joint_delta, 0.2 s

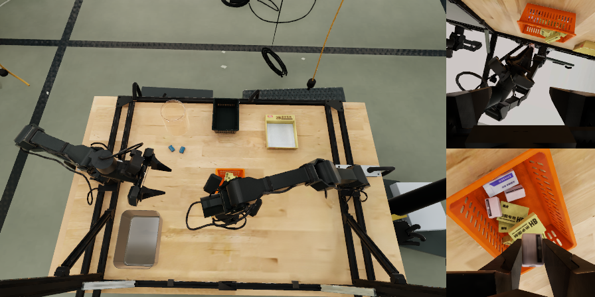R joints 16 136 132 -85 20 -48, -68 0 115, 34 10 -94, 40 88 24, 16. L joints -19 20 12 -5 -11 -17, -56 211 194, -15 -97 -20, 96 -9 -25, 80. Camera -295 25 1009, 40 0 -92, 2 -100 0

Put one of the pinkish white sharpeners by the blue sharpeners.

R499488490507499498484 L497507512487495499500
